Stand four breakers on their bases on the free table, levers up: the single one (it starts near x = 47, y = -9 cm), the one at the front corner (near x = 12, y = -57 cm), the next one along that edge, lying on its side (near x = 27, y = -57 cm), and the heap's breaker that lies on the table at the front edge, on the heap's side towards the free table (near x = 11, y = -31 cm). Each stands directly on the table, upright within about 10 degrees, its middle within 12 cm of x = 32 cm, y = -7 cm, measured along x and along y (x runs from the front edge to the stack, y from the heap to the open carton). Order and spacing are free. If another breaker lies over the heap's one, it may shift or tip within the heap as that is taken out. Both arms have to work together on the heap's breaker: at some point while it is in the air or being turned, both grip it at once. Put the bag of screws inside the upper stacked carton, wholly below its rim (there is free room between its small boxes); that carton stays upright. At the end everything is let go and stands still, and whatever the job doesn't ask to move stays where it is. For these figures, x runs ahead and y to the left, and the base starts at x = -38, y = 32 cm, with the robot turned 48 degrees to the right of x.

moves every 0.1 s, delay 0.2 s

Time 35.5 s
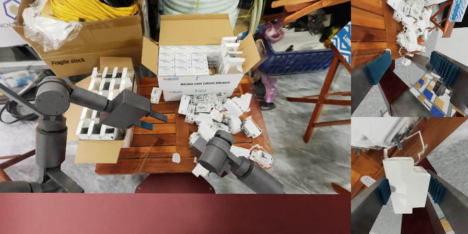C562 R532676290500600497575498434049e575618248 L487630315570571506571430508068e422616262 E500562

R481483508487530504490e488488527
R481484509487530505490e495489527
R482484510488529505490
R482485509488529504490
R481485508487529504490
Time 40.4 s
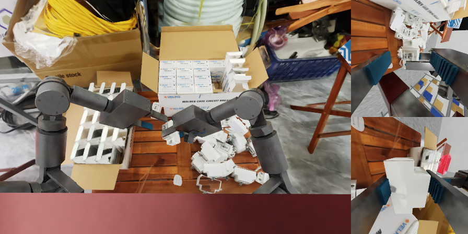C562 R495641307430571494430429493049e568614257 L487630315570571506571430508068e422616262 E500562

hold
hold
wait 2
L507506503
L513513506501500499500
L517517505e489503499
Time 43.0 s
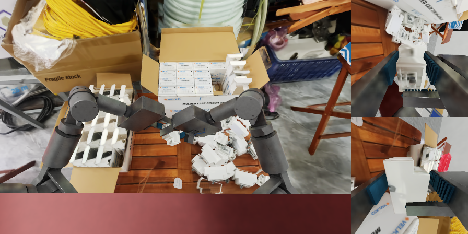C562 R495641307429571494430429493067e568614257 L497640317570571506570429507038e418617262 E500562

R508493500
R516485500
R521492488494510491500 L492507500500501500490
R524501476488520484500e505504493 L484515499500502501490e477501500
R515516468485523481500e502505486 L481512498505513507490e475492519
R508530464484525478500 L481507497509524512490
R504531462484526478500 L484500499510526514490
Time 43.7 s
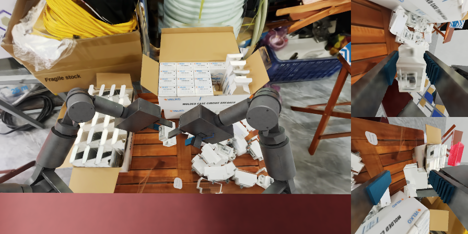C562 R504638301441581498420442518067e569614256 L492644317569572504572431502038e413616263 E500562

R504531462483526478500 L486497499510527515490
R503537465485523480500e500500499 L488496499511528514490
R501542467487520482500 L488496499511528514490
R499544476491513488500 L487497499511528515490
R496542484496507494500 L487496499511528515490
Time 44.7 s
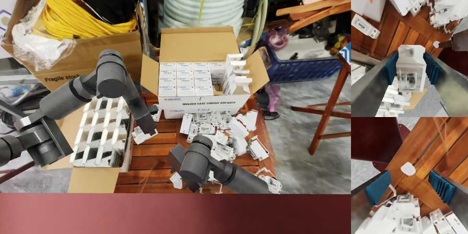C562 R505674274483598486435500576067e567615249 L477642315513599493545488412038e415592293 E500562

Re511500515 L496499499504510505490
L497499500502505502490
Le505505496
Le506505496
hold
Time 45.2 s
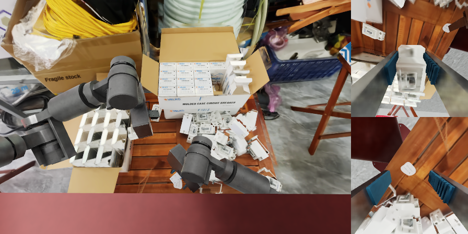C562 R505674274483598486435500576067e569615252 L475641314501600500526500403038e420591294 E500562

hold
hold
hold
hold
hold
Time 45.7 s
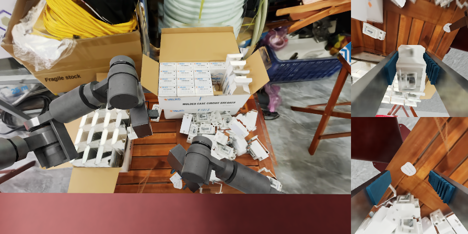C562 R505674274483598486435500576067e570615252 L474641314501600500526499403038e421592293 E500562

R499510498
R497520496
R496527495
R495531495e505501502
R495527495e505500505
R496523497
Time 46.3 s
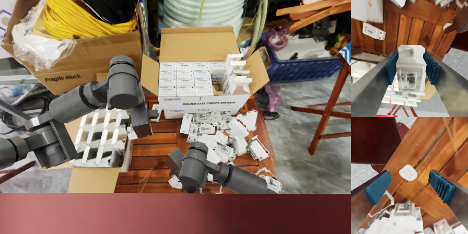C562 R503683273483597486435500576067e570616251 L474641314501600500526499403038e421592293 E500562

R498517498
R500511499
R500505500500500500460
R500501500500500500460e504500505
R500500499500500500460e504500505
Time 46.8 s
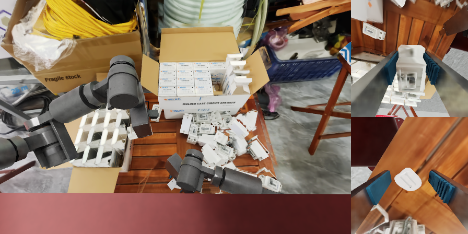C562 R503693272483598486435500576057e571616252 L474641314501600500526499403038e421592293 E500562

R500500500500500500460
R500501500500500500460
R500501500500500500460
hold
hold
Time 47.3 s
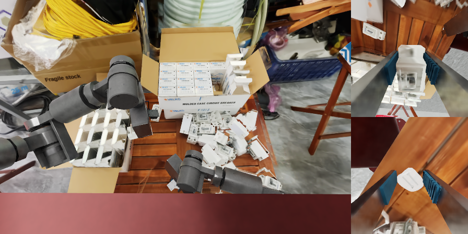C562 R502693271483598486435500576045e571615253 L474641314501600500526499403038e421592293 E500562

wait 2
R501491501
R501481501
R503470505
R506462510 Le508506494
R512457520501502500490 Le509508493
R517453528502505500490e509493526
R522460536503509500490e513492527 L500512500
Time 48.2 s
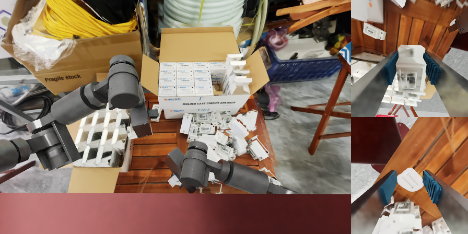C562 R504678274483598486435500576044e572614257 L474641314501600500525499403038e422593291 E500562

R527467543504512499490 L500524500
R528469545504513499490 L500541499499500501490
R527470545504513500490 L500555500e504526476
R528470545504513500490 L499555499e506527473
R528469544504513499490 L500552498
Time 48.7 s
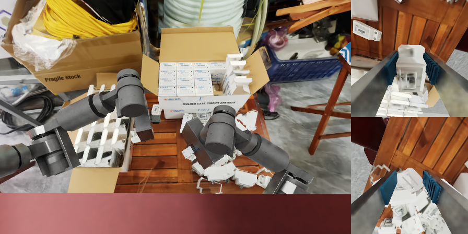C562 R517657296482598495452495587044e578610269 L475655315500600499526499403038e421598288 E500562

R527469544504514499490 L500545499
R527469545504513500490 L500539499
R528469545504513500490 L499533499e512512482
R528469545504514499490 L499528498e514512481
R527472546504513499490 L501520497
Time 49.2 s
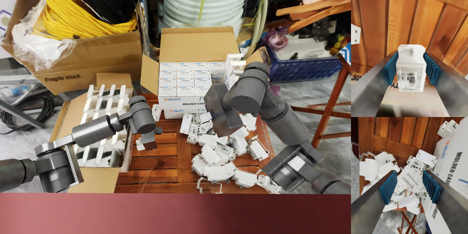C562 R532640321483598507475489596044e583602281 L475680315500600499526499403038e422606280 E500562

R526474548504512499490 L500513497
R520483548503509500490 L499507498500501501523
R514493547502505500490 L499502498500501501523
R509501544 L500501498500500501514
R505506543 L500501498e508504492
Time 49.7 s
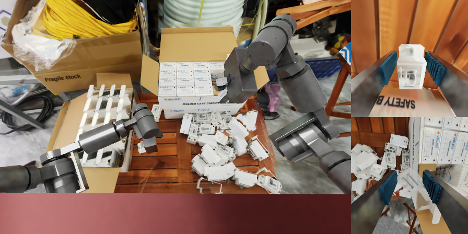C562 R545628346487598516496483598044e587590293 L475687315500600499526499403054e424608276 E500562

R503506532 L499491498e507504493
R501504521 L499482497
R500502510 L500473498
R500500502 L499466499
L498474500
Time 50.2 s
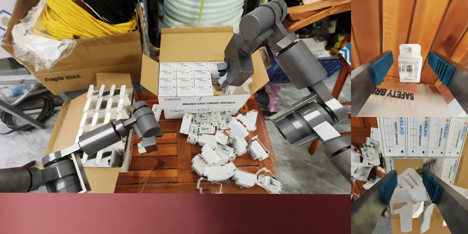C562 R547631364487598517498482598044e585580299 L475680314500600499526499403061e426609275 E500562

L499483500
L499492499
hold
hold
hold
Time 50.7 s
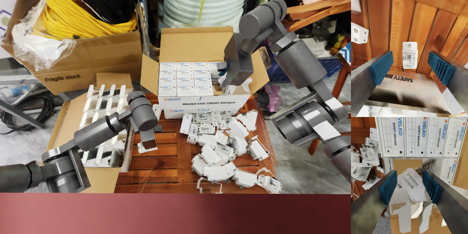C562 R547631364487598517498482598044e585580299 L475671315500600500525500403061e426608276 E500562

R498509500498500500490
R496517500497500500490
R497524502
R498529503
R499531503
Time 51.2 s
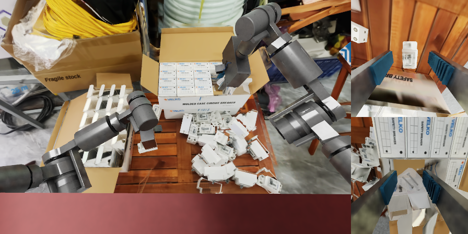C562 R547636364487598515498485599044e583580299 L475671314500600499526499403061e426608276 E500562

R500531504
R500525503
R500519502
R500515502
R500511502
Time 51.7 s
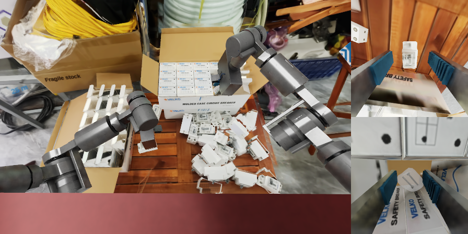C562 R546651366486598514498485599044e581583297 L475671314500600499526499403061e426608276 E500562

R500506501499500500516
R499502500499500500516
R499500501500500500509
hold
hold
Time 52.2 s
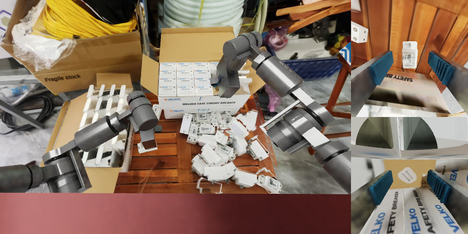C562 R546655366487598514498486599061e579582297 L475671314500600499526499403061e426608276 E500562

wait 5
R500489498 L502495500498495498505
R500479497 L503490500496491495505
R501467496 L505482500494484491500
R501457494 L507475500492477488500
R502456489 L508472500491474487500e490500503
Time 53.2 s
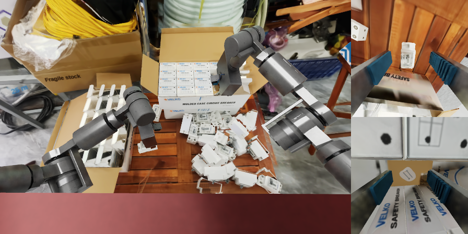C562 R546648365487598514497486599061e581582297 L476668314505600495536494407066e426608276 E500562

R503459483 L509471500490473486500e487501503
R506475465 L508471501490474486500
R509490448 L508471501490474486500
R517503444500490499513 L508471500490473486500
R522508447500480498513e516536474 L508471500490473486500e490508490
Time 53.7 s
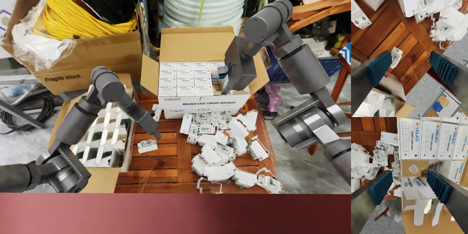C562 R547628353486598514497485599061e588584296 L480652315535593488571465439066e423609275 E500562

R525514462500474497500e516526478 L508471500490474486500e486509489
R525519476500469497500 L507472501491474486500
R526519481500468496500 L507475501492476487500
R526518482500468496500 L506478500493480489500e496508486
R526519482500468497500 L505484500495486493500e487506493
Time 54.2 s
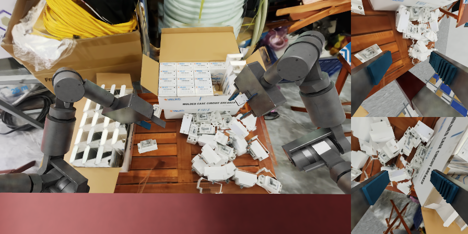C562 R560634332486599509452486586073e599598286 L485636316563578498577438488066e423613267 E500562

R526519483501468497500 L503491500497491496500
R526518483501468496500e521508483 L501496500498496498500
R527518482500469496500e519507483 Le485501503
R526519482500469496500 Le481501504
R526519483500468496500
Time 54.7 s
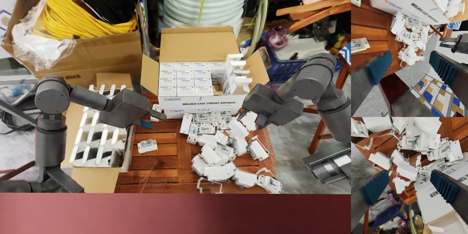C562 R575645321491600502406491533073e615602277 L486630316570571506571430508066e421616263 E500562

R526519483500468496500
R526519483501468497500
R527527482501470497500 Le486500503
R528534481500473496500e520504470 Le484500503
R522537484500483497500e513507471
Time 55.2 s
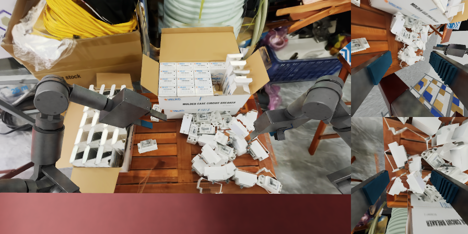C562 R588655313496600500403496476073e627602267 L486630316570571506571430508066e417616264 E500562

R516539487500492499500
R511530490499496500500
R507521494
R503510498 Le490500502
R501502499 Le491500501
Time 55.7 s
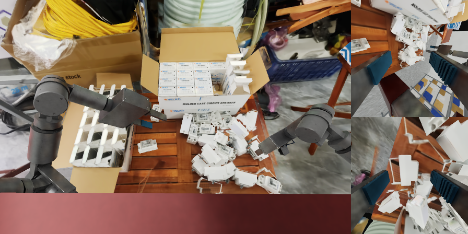C562 R597673306499600499411499454073e634604255 L486630316570572506571430508066e414615265 E500562

hold
hold
hold
R500512499
R499523498501500499500
R499528498
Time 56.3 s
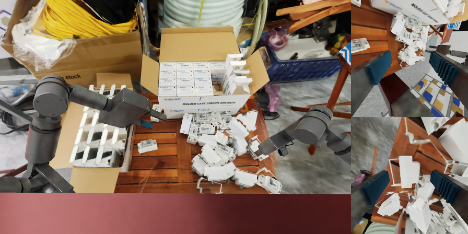C562 R598676306499600499411499454073e634604254 L486630316570572506571430508066e412615266 E500562

R499530499
R500525499
R500520499
R500511500500500500460
R500503500500500500460
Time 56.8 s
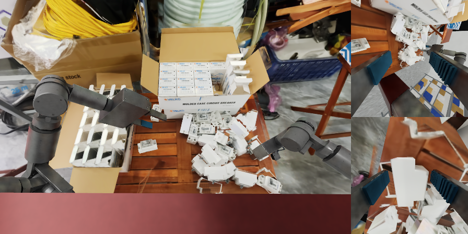C562 R597689305500600500411500454073e632606251 L486630316570572506571430508066e412615266 E500562

R500501500500500500460
R500500500500500500460
R500500500500500500460
R500500500500500500460
hold
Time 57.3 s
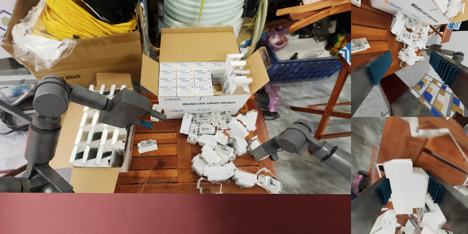C562 R597690305500600500411500454048e631607251 L486630316570572506571430508066e412615266 E500562

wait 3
R503492502
R505484503
R504472503
R502463502
R497453501500500501490
R493445501500500502490
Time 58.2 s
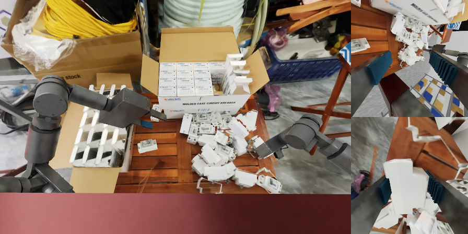C562 R598681305500600499412500453048e633605253 L486630316570572506571430508066e412615266 E500562

R474455502499503506490
R456466502498505509490e475509520
R446478501497504511490e468513518
R441487502496505512490
R440489502496506512490
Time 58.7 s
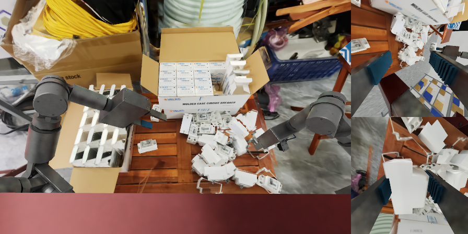C562 R585658306490599497410489458048e628605261 L486630316570572506571430508066e412615266 E500562

R440488501497505512490
R440488501497505512490
R440488502496506513490
R441488502496505513490
R441488502497505512490e463508502
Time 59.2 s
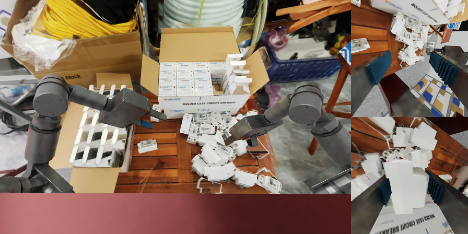C562 R552652307467594493411466470048e612609267 L486630316570572506571430508066e412615266 E500562

R440488501497506512490e462508499
R440489501496506512490
R441489501496505512490
R441488501497505512490
R447489501497505511490
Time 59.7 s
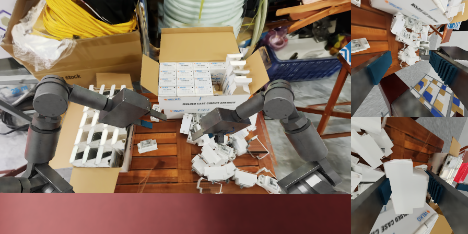C562 R517645308443582491420442484048e593612268 L486630316570572506571430508066e412615266 E500562

R453490501497505510490
R466493501498503507490
R478496500499502504490
R490498500
R498499500e506499504
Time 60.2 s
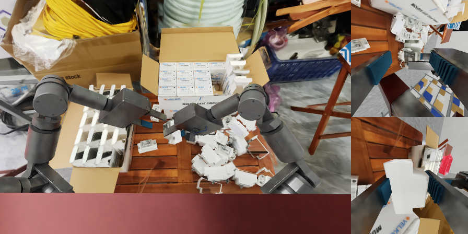C562 R496641308431572492428430493048e583612267 L486630316570572506571430508066e412615266 E500562

Re507499504
hold
hold
hold
hold
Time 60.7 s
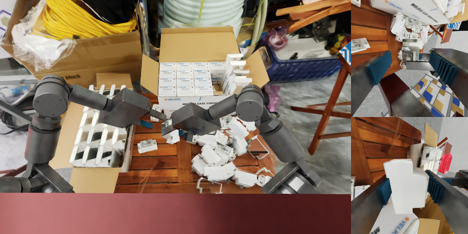C562 R495640308430571493429430494048e583612268 L486630316570572506571430508066e412615266 E500562

hold
L507507503
L513514507500500499500
L517517506
L519519504
L516516502e500501499
L512512501e496500501
L506507501500500499460
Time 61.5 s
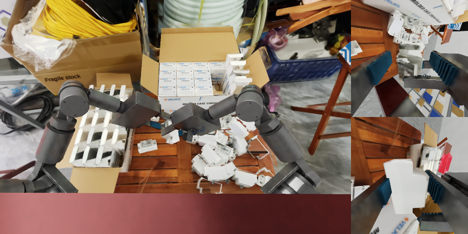C562 R495640308430571493429430494048e583612268 L494637319570571506570429508066e415616264 E500562

L502502500500500499460
L500501500499500500460
L500500500499500500463
L500500500500500500463
L500500500500499500463
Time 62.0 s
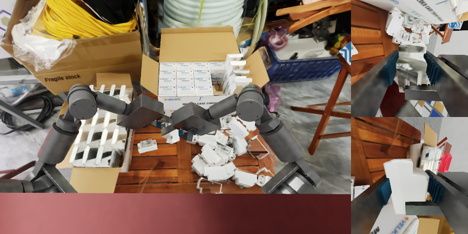C562 R495640309430571493429430494048e583612268 L496640319571571506570429507038e414616264 E500562

hold
hold
hold
hold
R500501500500500500519
R500501500500500500519
